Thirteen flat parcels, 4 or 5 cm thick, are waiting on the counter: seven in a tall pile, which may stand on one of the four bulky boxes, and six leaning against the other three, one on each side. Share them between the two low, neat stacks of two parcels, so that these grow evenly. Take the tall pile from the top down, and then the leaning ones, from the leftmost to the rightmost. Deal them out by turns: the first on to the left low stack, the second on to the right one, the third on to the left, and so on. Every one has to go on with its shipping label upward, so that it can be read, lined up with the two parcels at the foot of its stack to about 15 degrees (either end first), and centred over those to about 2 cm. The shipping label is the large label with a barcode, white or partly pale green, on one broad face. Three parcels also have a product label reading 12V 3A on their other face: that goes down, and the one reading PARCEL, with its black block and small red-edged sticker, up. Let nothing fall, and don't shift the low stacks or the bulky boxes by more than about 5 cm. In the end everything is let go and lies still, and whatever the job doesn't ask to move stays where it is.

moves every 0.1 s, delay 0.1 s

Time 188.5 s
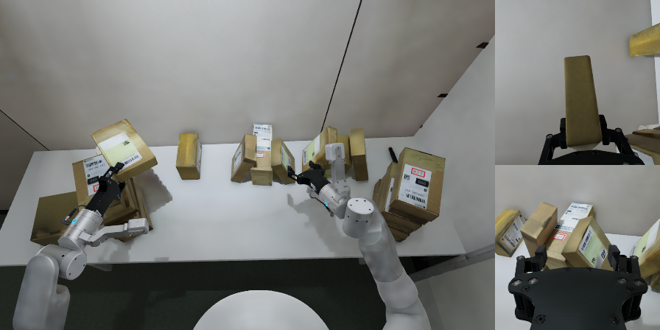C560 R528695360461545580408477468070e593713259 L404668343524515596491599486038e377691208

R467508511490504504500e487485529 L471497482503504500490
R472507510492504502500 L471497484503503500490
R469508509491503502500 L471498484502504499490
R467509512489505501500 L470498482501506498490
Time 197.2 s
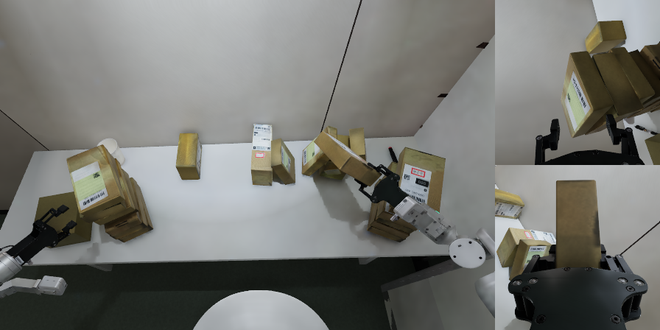C560 R571665336440510579445567450043e623639208 L375674314542534584485594470060e380684194

R528497496509505496490e499505486
R532494494513505494490
R537496494512507491490
R536498495511507490490
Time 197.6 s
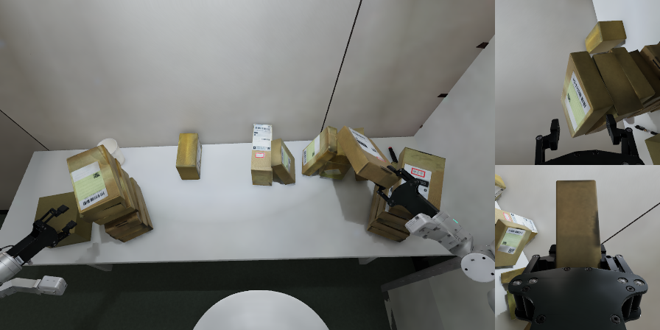C560 R582664335447504585451580465043e621639203 L375674314542534584485594470060e380684194

R533498494511507489490e497504485
R533498494510508489490e498507484
R532496495509508489490
R531498495508508488490
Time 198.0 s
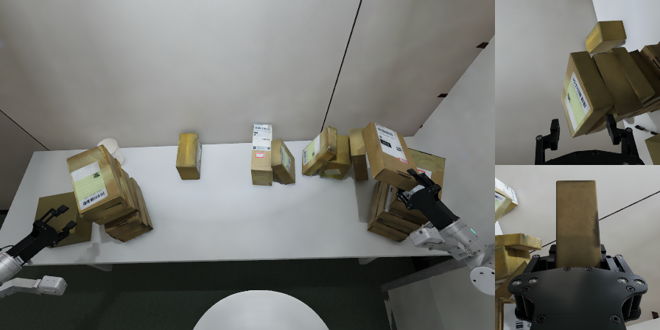C560 R594665333456501590465592482043e620638198 L375674314542534584485594470060e380684194

R530500493506509487490
R530501492505509487490
R528502491503508488490e495505483
R525503491501507489490e496508483
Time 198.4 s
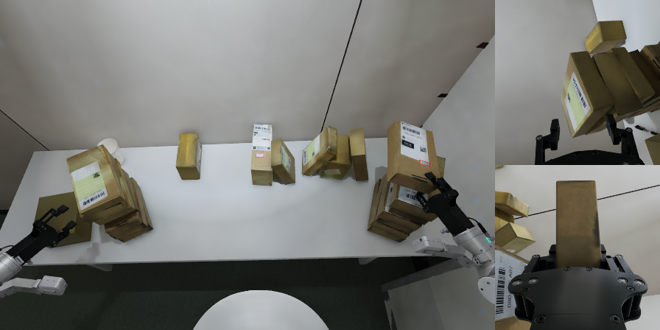C560 R606667331467504594485598490043e617637194 L375674314542534584485594470060e380684194

R520499492501505492490
R515501492500504495490
R513502493499503496490
R511501493499503497490e498508490
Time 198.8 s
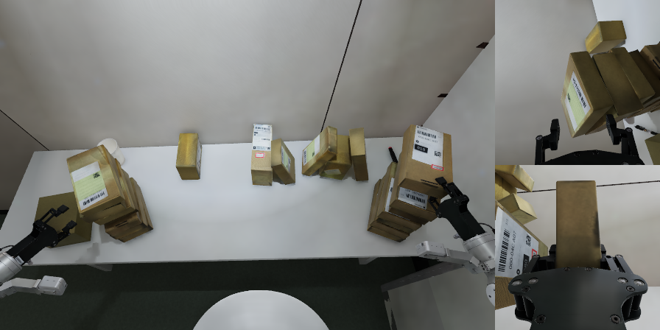C560 R611667328473508596497600491043e616639190 L375674314542534584485594470060e380684194

R510501494499503498490e499511490
R509499495500502499490
R508501495500502499490
R509501494499502499490
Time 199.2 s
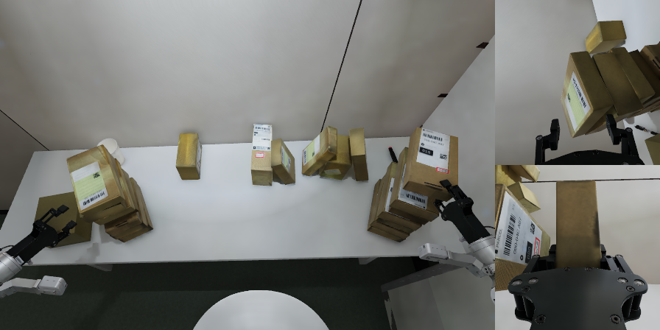C560 R614668327476511596502599490043e615641187 L375674314542534584485594470060e380684194

R508500494499502499490
R505498496
R503498498
R501499498
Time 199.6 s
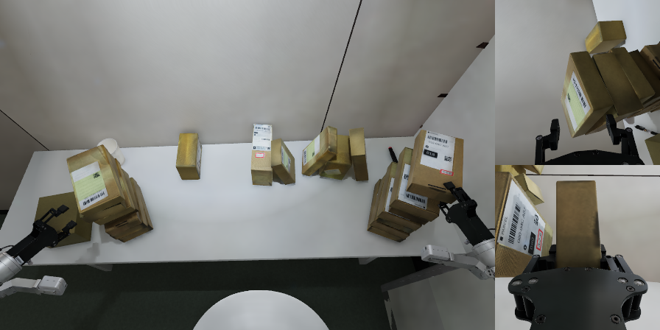C560 R616668326478512597505599489043e615645185 L375674314542534584485594470060e380684194

R501500498
R501500498
R501499498
hold
hold
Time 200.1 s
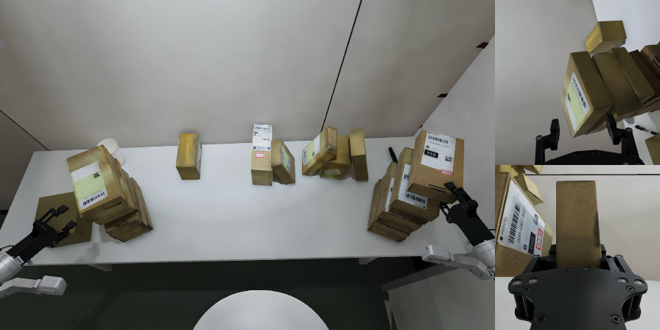C560 R616668325478512597503599489043e615645185 L375674314542534584485594470060e380684194

hold
hold
R498515500
R497530501
R497528502
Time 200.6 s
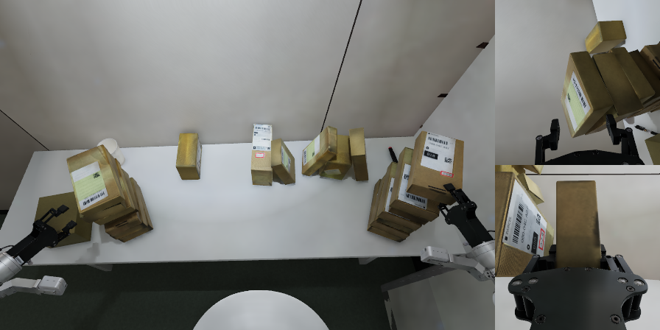C560 R616673325478511597503599489043e616645186 L375674314542534584485594470060e380684194

R498516501
R500508500
R500504500496500499514
R499500501491500498512
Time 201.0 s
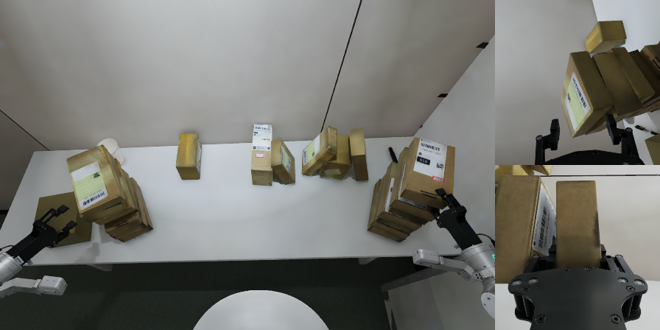C560 R616678326478514597503599487043e617646187 L375674314542534584485594470060e380684194

R499497501486500496523e499501497
R498498500483500495515e501502500
R499498492488497496509
R499500486493494497500
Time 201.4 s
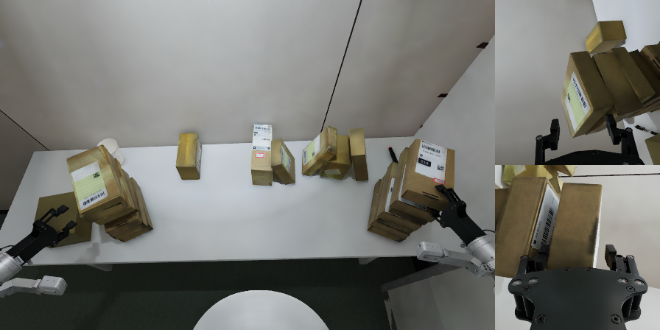C560 R614677325477534591508594467065e616646186 L375674314542534584485594470060e380684194

R502502479496490498500
R502500475498485499500e500510495
R507492476502485501500e503516498
R508483479506485503500
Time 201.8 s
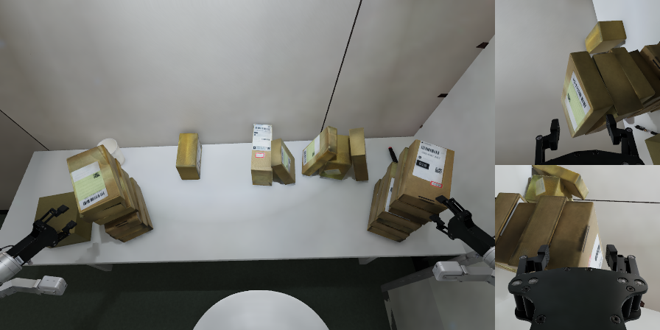C560 R614676315460536584516593468065e616647185 L375674314542534584485594470060e380684194

R492490493502492505494
R477500507497500507494
R463505510495501508500
R476505506496500505500e502505501
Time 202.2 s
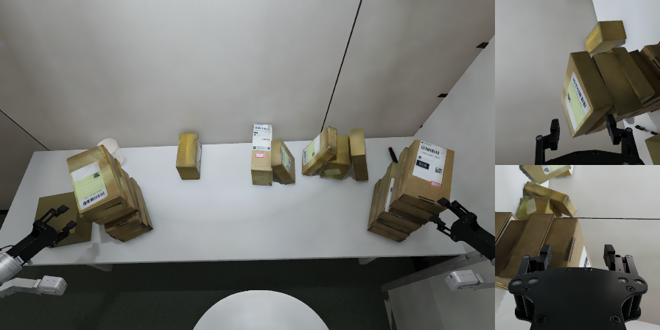C560 R607673315452531582507595469061e617649185 L375674314542534584485594470060e380684194

R478507508496501504500e504508503
R473506514496503506500
R465509515495502507500
R477507509497501504500
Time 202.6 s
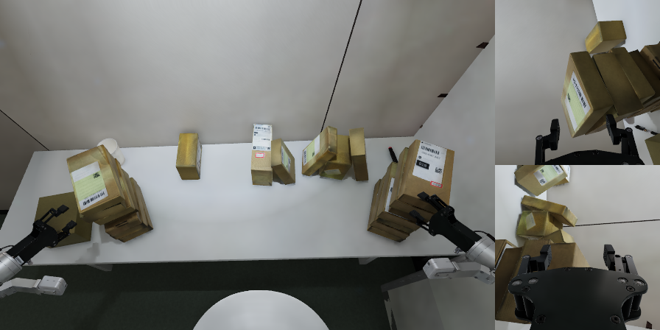C560 R597675320453531582499593464060e618650187 L375674314542534584485594470060e380684194

R478509510497502504500
R475512516496504505500
R467514518495504506500e510509518
R478509511496502504500e507509512
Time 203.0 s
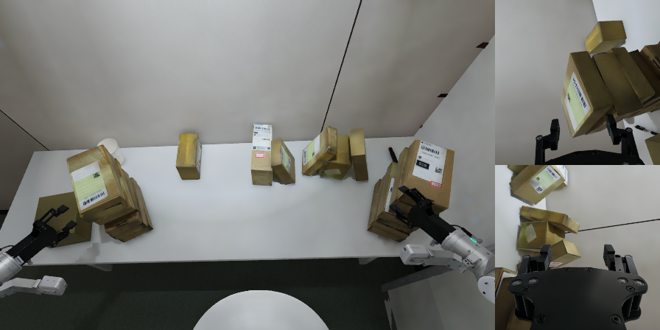C560 R588678326455532584490591460060e620651192 L375674314542534584485594470060e380684194

R479509511497502504500
R478513518496506504500
R469517519495505505500
R479511511497502504500
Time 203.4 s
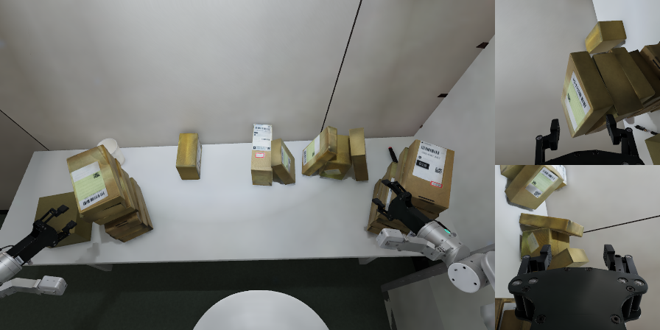C560 R579682333459533585481588457060e624654199 L375674314542534584485594470060e380684194

R481512512498503504500
R479517518497507504500
R470521518495507505500
R480514511497504503500
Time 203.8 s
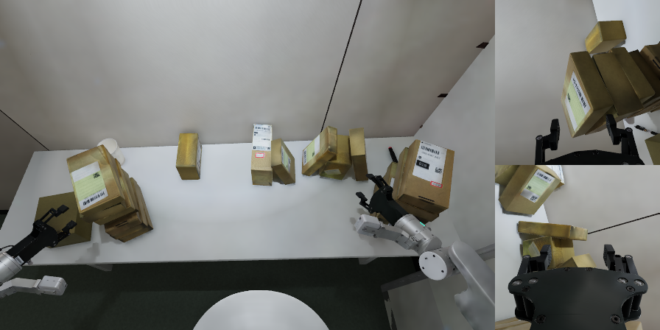C560 R572687340465533588472585456060e626657209 L375674314542534584485594470060e380684194

R481514511497504504500
R479519516496507505500
R471522517496507505500
R481515511497504503500
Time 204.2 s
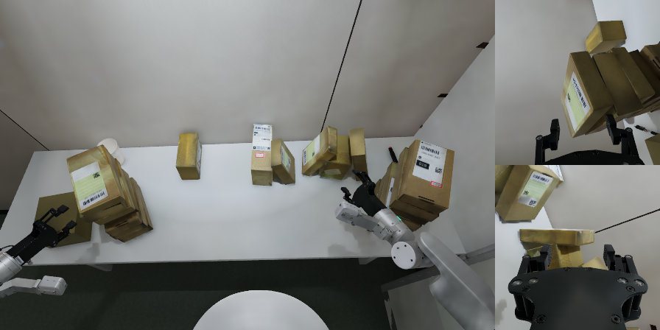C560 R564693347472534590462582457060e628662221 L375674314542534584485594470060e380684194

R481516510497504504500
R480521515497509505500
R472526516496509506500
R481517510497505504500
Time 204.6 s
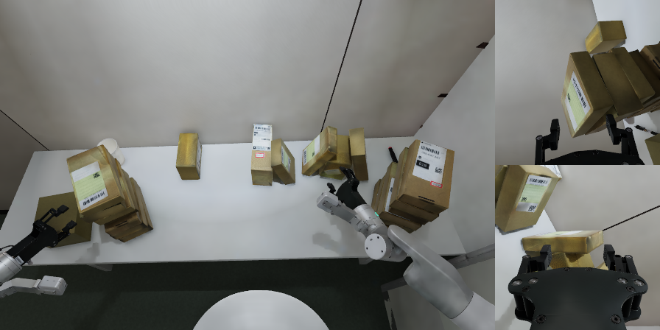C560 R556699353479535591452577459060e626668235 L375674314542534584485594470060e380684194

R483518509498505504500
R481522513498509505500
R474527513496509506500
R474526513496510507500
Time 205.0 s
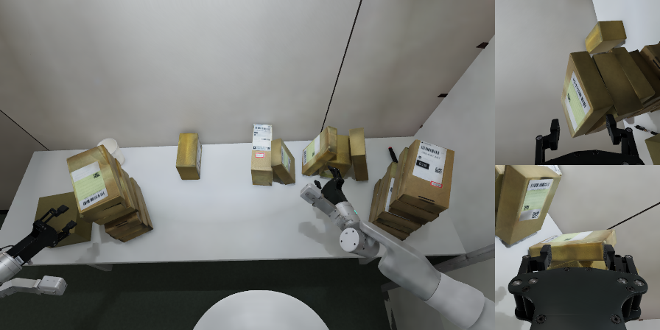C560 R549706358487536592442573463060e621677249 L375674314542534584485594470060e380684194

R475527512497511508500
R477525509498509507500e472537524
R478527508498510507500e470538519
R477529509497512509500
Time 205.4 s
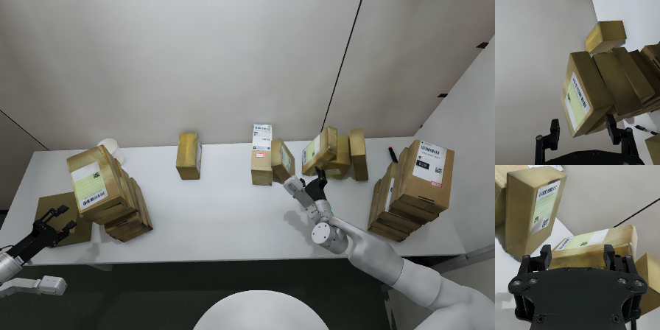C560 R541715363498537593429565473060e610690261 L375674314542534584485594470060e380684194

R479526506497509507500
R482526505498509507500
R481530506498512509500
R482526503498509508500
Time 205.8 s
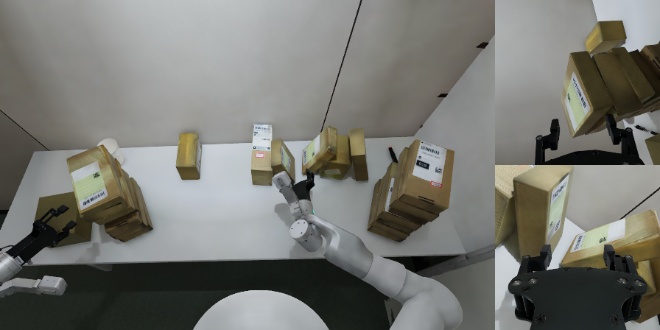C560 R533725366508539592419556484060e597702266 L375674314542534584485594470060e380684194

R485524503498508507500
R488524504499509507500
R485525502498508507500e468526494
R492516501499505504500e477521492
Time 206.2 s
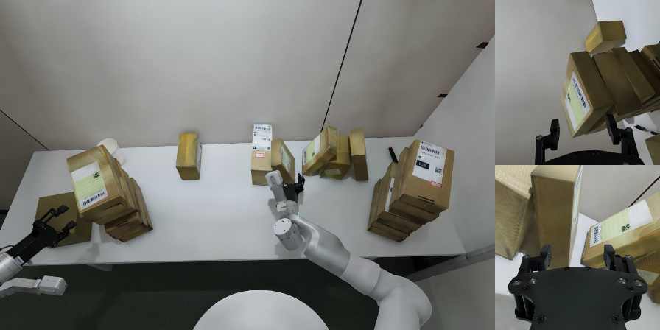C560 R527733368515540590412547493060e586711267 L375674314542534584485594470060e380684194

R494515499499505504500
R496514500499505504500
R493514500499504504500
R496511501499504503500e483513492
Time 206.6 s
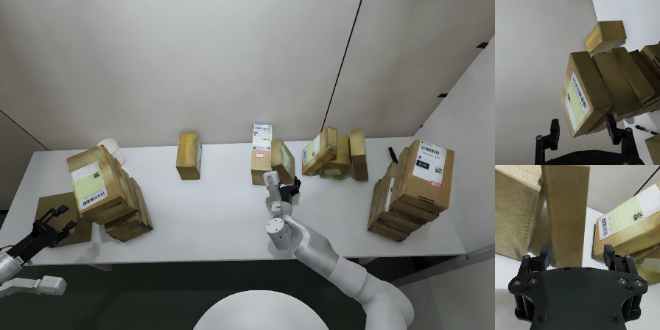C560 R525738368519542589409542499060e579716265 L375674314542534584485594470060e380684194

R496510500499503502500e483514491
R496512499499503503500
R496510500499503503500
R496509500499503502500
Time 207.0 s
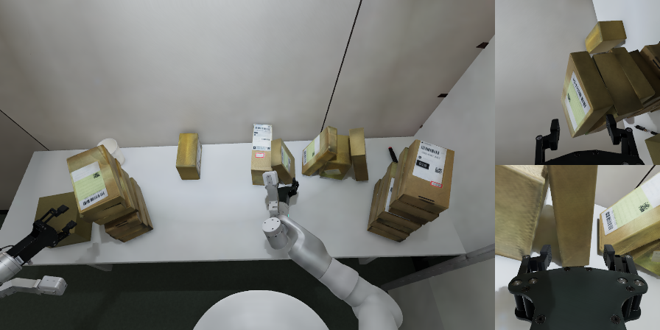C560 R524741369521543588408539503060e573720263 L375674314542534584485594470060e380684194

R497507500e487509492
R498505499e491508491
R499505497
R500503499
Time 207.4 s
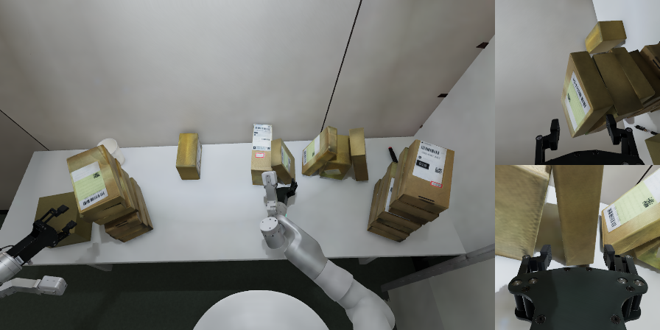C560 R524742369522543587408538505060e570722262 L375674314542534584485594470060e380684194

R499502499
hold
hold
hold
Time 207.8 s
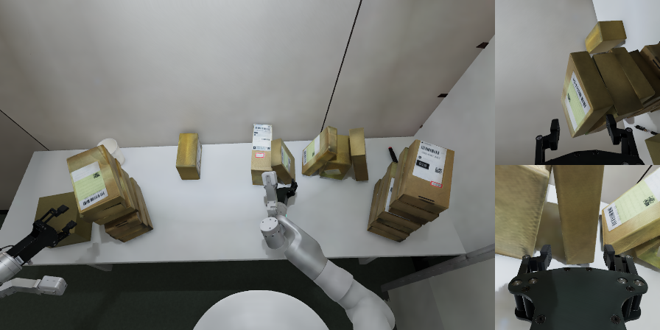C560 R524742369522544587408538504060e570722262 L375674314542534584485594470060e380684194

hold
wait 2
R502505510 L511499500496503500511
R505510519 L522498501492505500511
R507511526 L529497504491507501508
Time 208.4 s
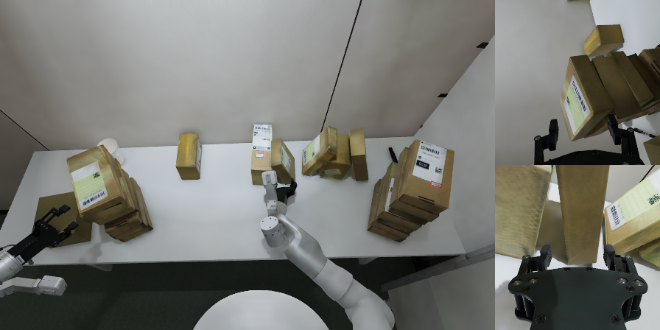C560 R524745372522544587408538504060e569721263 L379673314545538581484592465069e378682196

R507512529 L532498505491508501500
R505509523e493495508 L531500506493508501500
R504505516e494498505 L530501507494507501500e493481509
R502503507500500501460 L529501508495507501500e493481510
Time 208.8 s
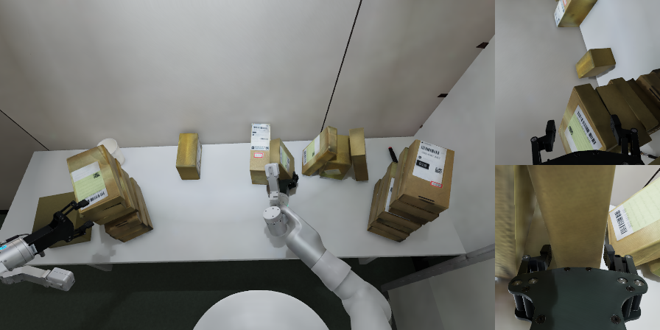C560 R526749381522544587408538504060e568719267 L391673316553546571479588458070e375676200

R502500503501500501460 L529503509495508501500
R499499500500500501460 L529503510496508500500
R499500500500500500460 L528502510497507500500
R500500500500500500460 L528504510497507500500
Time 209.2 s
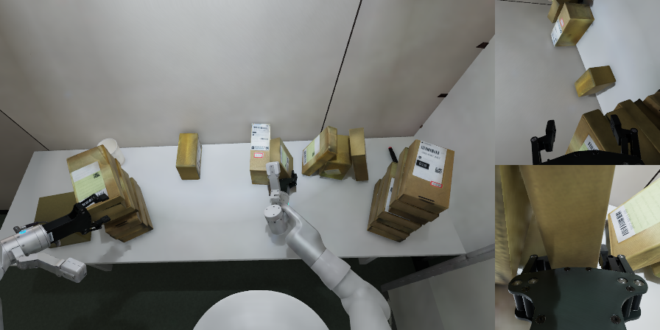C560 R527749382522544587407538504047e567719267 L402673320559551563473586456070e373670206

R500500500500500500460 L529504510497507500500
R501494500 L529504511497507501500
R503489500 L528504511498507501500
R507478501 L528505511498507500500
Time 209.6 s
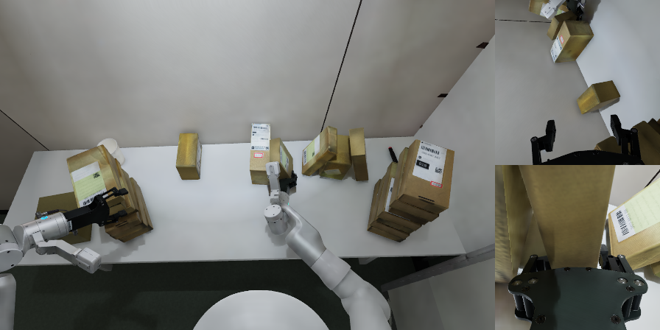C560 R527748381521545587407538503047e569718267 L414674324565553555468584457070e371667214

R510469502 L527506511498507500500
R508464499508497496490 L528506512499507501500
R505464495514494491490 L529506513500507501500
R501469490515492489490 L530507513500507501500
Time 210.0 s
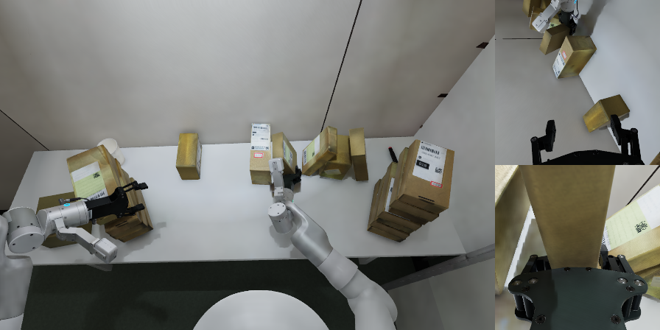C560 R530736380521535591410543504047e574717266 L425676329569554548463584459070e370664222

R497471489514491489490 L529507512500506501500
R493472488513490489490 L528508512500506501500
R490473488513489489490 L528508512501506501500
R487473487512488489490 L528509512501505501500
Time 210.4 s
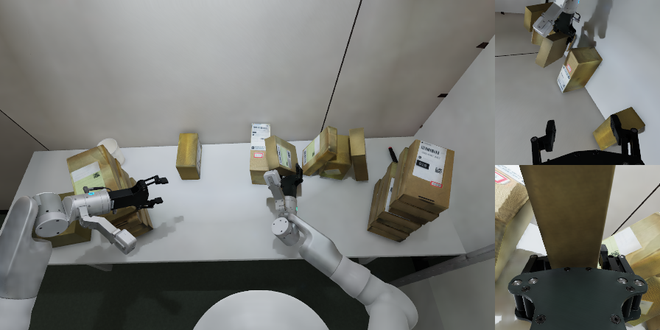C560 R527725376511514598418557501047e584714264 L437678334573554543459584464070e370661231

R485475486511488489490 L529510511502505501500
R481477486511487489490 L529511511502505502500
R478479487510486489490 L530511510502505502500
R476482487508486489490 L530511510503505501500
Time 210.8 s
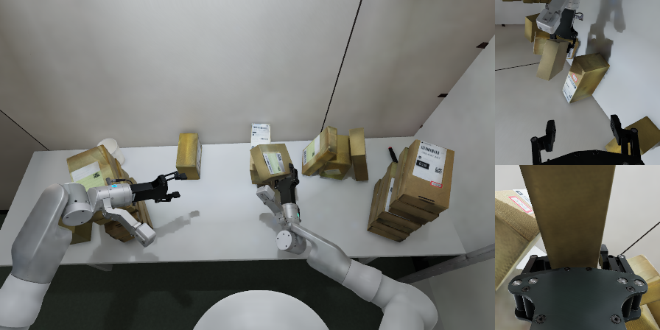C560 R520717370493500600429570495047e592709264 L449681339574553540455584471070e371658239

R474483487507485489490 L530512510503505501500e506488520
R475487489506485491490 L528512509502504501500e506487519
R479490491506488493490 L523507508503503502500
R483492493505490494490e505493501 L518506507503502501500
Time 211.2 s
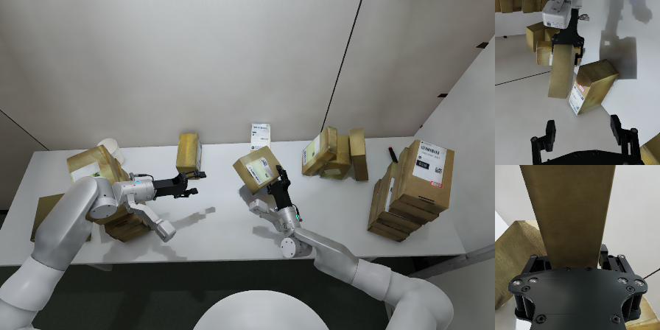C560 R510713365473495596441580488047e597704265 L460685342576553538453585477070e373655246

R490494496502494497490 L510505503
R494495498502496498490 L509506502
R491494497502495498490 L510505503501501501500
R491495497502495497490 L510506502
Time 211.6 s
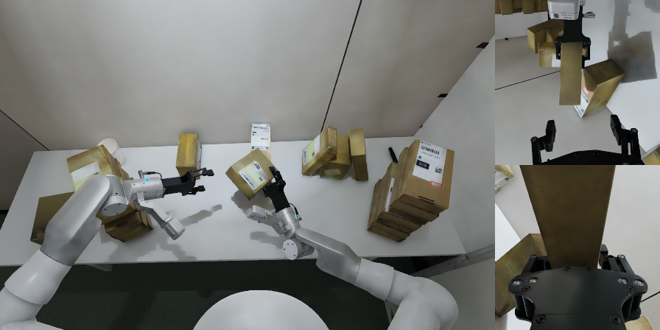C560 R505713364464494593446583484047e598702266 L465686344576552538452585480070e375654249

R493495498502496498490 L508505502501501500500
R493495498502496498490 L507505501
R494496498502496498490 L507505501501501501500
R494496499502497498490 L507505501
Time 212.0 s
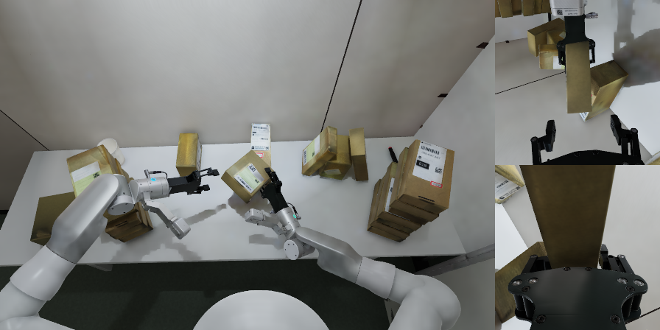C560 R502712362458494591450585482047e599700267 L467688345577552538451585482070e375654252

R495496499502497499490 L506504501
R497496500 L503503501
R499496501 L501502500
R500497501
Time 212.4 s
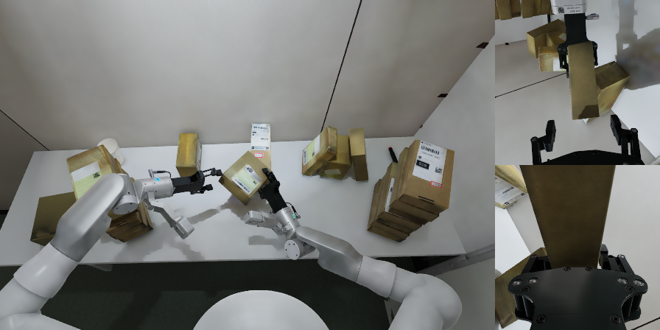C560 R500712362456494590451585482047e599700267 L469688345577552538451585483070e376654253

R500497500
R500497500
R500496501
R500497501
R500498500
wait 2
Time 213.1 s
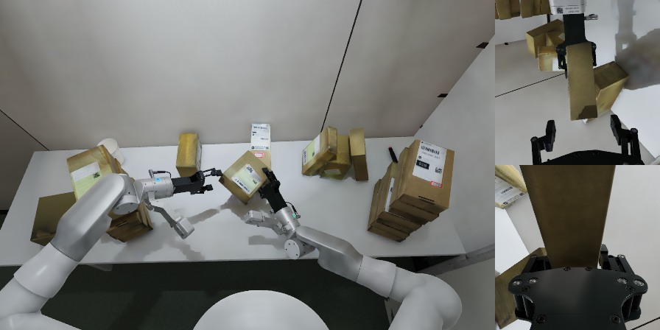C560 R501711362456493590451585482047e599699267 L469688345577552538451585482070e376654254

hold
L509506506500501500500
L516511511499502499500
L513511508
L510509506
L511508506
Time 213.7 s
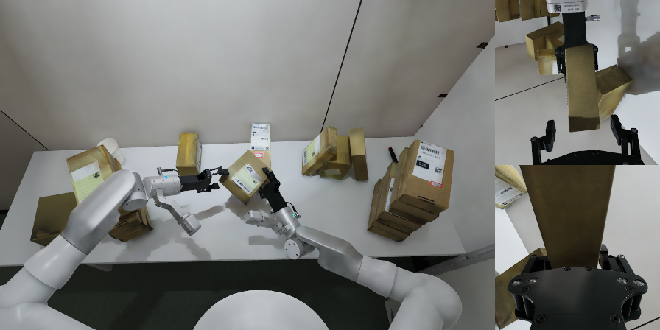C560 R500711362456493589451585482047e599699267 L474692348578551536451586483070e379653258

L511508505e507492510
L508506505e506492508
L506502505
L504500503
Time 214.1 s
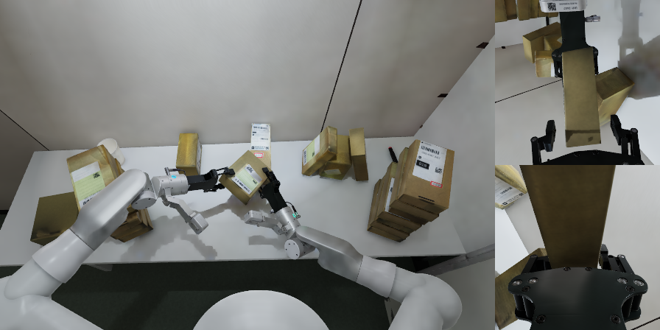C560 R500711362456493589451585482047e599699267 L478695350578552536451586483070e381651262

L504502502
L505503503
L506504504
L505503504
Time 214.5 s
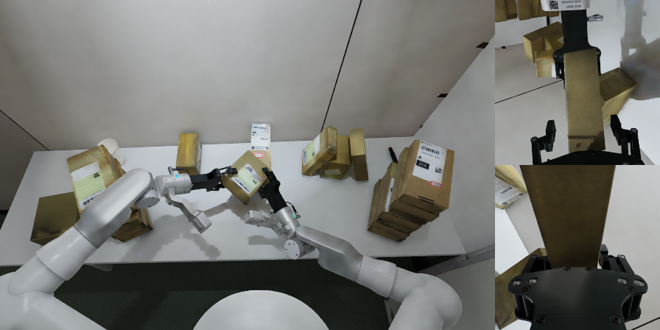C560 R500711362456493589451585482047e599699267 L480696351578552536451586483070e382651263

L502502502500500500460
L500501501500500500460
L500500501500500500460
L500500501500500500460
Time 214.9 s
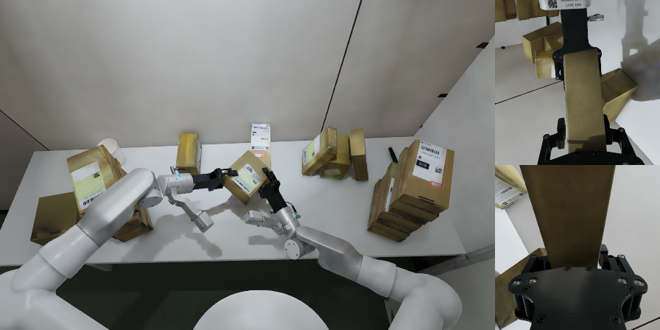C560 R500711362456493589451585482047e599699267 L481696351578552536451586483045e382651264

L500500501500500500460
L499500501500500500460
L499500500
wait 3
R500500500500500500525
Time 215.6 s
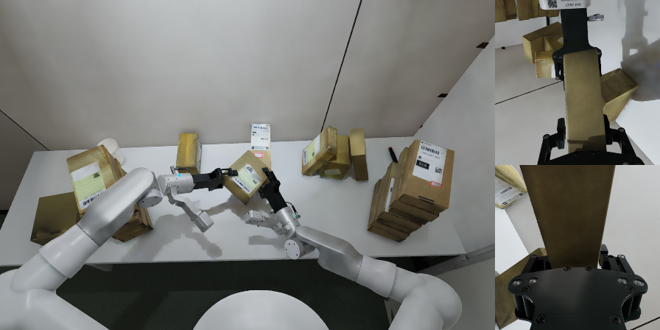C560 R501711362456493590451585482047e599699267 L481696351578552536451586483045e382651264

R500500500500500500525
R500500500500500500522
R501501501500500499506 L502498500
L502498500
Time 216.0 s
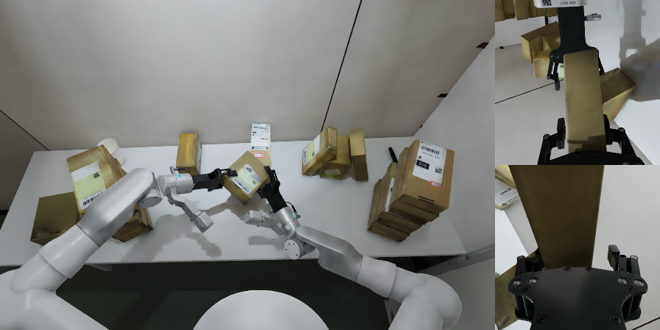C560 R500711362456493589451585483070e599699267 L480697351577552536451585482045e382651264

L502498500
R501502500 L502498500
R504502493 L501498500
R508502486
R512503476
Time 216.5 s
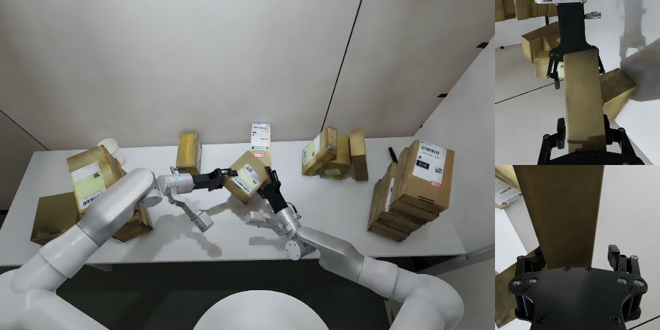C560 R501711361456493589451586483070e600699266 L480697351578552536451585482045e382651264

R515504469
R511504476
R511504476 L491495499501498499490
R514503471 L481490497501496498490
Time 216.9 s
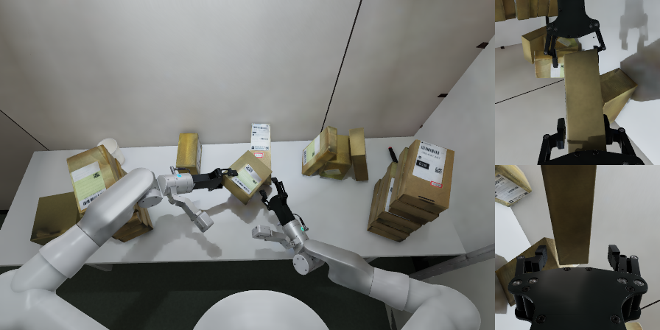C560 R507711349456492589451586483070e607697259 L479696351578551537452586482045e381652262

R512504475 L482490497501496498490
R516499485501499492494 L481489497501495498490
R524494490503499484494 L476487495501494498490
R530492494504500481500 L471485495502493498490
